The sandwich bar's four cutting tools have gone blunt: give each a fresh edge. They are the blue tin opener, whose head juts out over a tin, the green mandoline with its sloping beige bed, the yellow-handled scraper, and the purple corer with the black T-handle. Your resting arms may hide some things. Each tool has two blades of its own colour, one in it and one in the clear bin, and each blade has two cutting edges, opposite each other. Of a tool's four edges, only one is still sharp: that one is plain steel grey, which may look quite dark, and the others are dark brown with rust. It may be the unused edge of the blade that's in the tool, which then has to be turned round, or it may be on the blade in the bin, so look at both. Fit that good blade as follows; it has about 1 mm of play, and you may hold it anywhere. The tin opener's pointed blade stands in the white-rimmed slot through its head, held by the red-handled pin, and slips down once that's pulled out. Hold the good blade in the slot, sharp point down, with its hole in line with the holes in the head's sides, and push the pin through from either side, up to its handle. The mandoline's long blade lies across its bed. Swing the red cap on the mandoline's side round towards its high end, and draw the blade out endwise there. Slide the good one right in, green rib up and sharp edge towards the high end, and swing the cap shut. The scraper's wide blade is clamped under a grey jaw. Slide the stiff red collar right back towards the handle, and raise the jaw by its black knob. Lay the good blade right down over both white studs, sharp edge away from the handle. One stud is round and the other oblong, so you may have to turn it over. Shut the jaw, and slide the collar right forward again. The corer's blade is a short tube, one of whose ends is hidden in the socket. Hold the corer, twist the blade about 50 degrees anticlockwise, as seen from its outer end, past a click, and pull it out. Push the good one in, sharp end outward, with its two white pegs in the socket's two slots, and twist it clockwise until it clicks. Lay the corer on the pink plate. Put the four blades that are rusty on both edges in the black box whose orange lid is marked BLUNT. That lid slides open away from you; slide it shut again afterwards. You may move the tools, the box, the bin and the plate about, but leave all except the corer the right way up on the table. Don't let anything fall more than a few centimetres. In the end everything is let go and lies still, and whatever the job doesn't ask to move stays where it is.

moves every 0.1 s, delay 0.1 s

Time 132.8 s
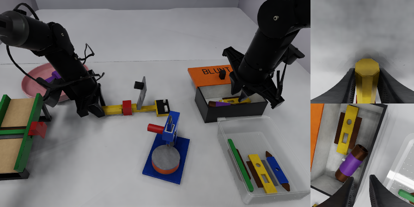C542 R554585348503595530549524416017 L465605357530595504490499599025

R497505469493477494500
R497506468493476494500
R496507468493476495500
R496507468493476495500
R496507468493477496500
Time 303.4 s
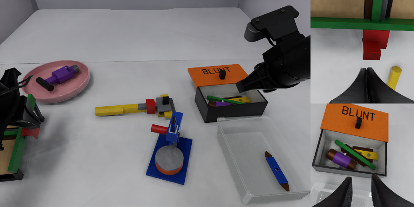C542 R559568342502575566594476525022 L440583324521594529485474595000

R520531472483509498500
R520534469480509498500
R516528474483507498500
R513531471481507499500
R512533468479508500500
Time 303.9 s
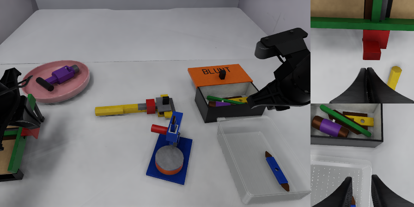C542 R566577333509586549596480518022 L440583324521594529485474595000

R510528473482506499500
R508527473481506500500
R506526474481505501500
R505524476483505501500
R502521480484505501500
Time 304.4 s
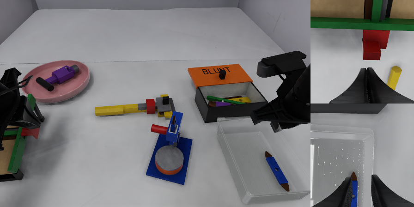C542 R569586324511595529598484514022 L440583324521594529485474595000

R500518484486504501500
R500516486487503501500
R500514487488503501500
R501511489490502501500
R500511491491502501500
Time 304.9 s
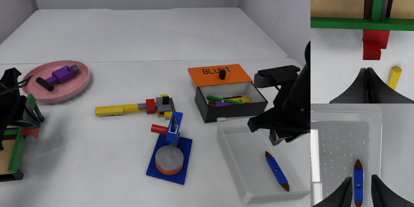C542 R568590320510598516599488512022 L440583324521594529485474595000

R500511491490502501500
R500512491490502501500
R500511491490501501500
R500509492493501500500
R501506493495501500500
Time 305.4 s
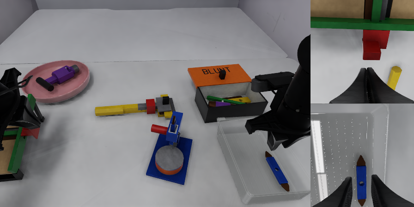C542 R568594319508599506599491510022 L440583324521594529485474595000

R501505494496501499500
R501504494496500499500
R501504494496500499500
R501504494496500500500
R501503495497500500500
R501502497
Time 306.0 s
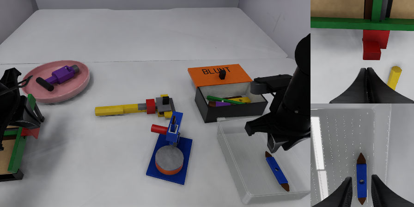C542 R568595318509600503599491510022 L440583324521594529485474595000

R501501498
hold
hold
R500507500
R500514500
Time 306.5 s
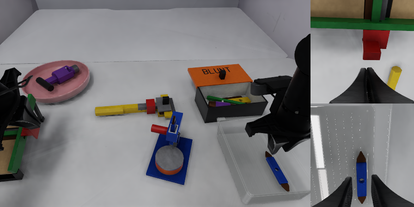C542 R568595317509600502599491510022 L440583324521594529485474595000

R500519500500501500500
R501521500
R501519500
R501512501
R502510501
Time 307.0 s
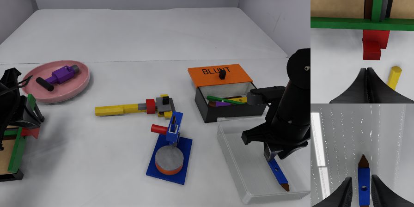C542 R568601317508600500599492509022 L440583324521594529485474595000

R502510501
R502511500
R502511500
R502509499
R502508500
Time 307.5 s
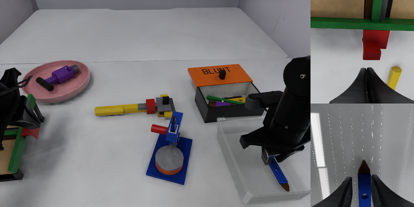C542 R568605317508600500599492509022 L440583324521594529485474595000

R502508500
R502507500
R502507499
R502507499
R501507499
R501507499
R502507499
R502507499501500499478
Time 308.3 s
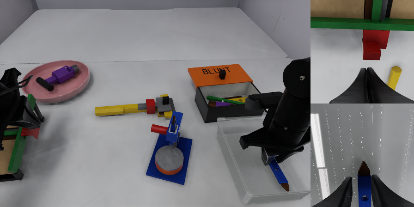C542 R568605317509600501599491509022 L440583324521594529485474595000

R501507499501499499478
R500507498500499500490
R500507497
R500507497
R500507497
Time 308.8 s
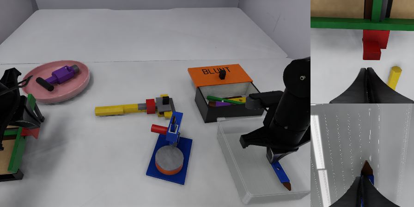C542 R568605318509600502599491508000 L440583324521594529485474595000

R500507497
R500507497
R500507497
R500507497
R500507497
R500507497
R500507497
R500507497
R500507497
R500507497
R500507497500499500530
R500507497500499500530
R500507497499499500520
R501506495
R501505495
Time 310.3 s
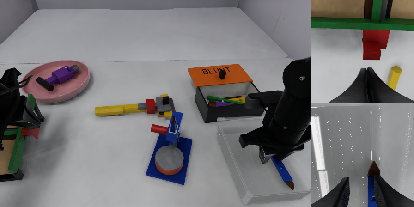C542 R568605319509600503599491508028 L440583324521594529485474595000

R501505495
R501505495
R500500495
R499495495
R499489494
R498482495
R498478497
R497478501
R496483503
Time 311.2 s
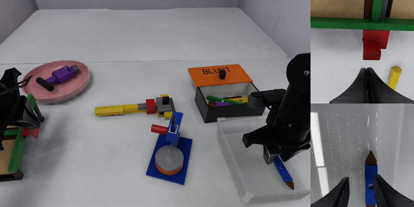C542 R569602316510600500599491509029 L440583324521594529485474595000

R496489504
R496493503
R497494504
R497494504
R497494504
R497495503
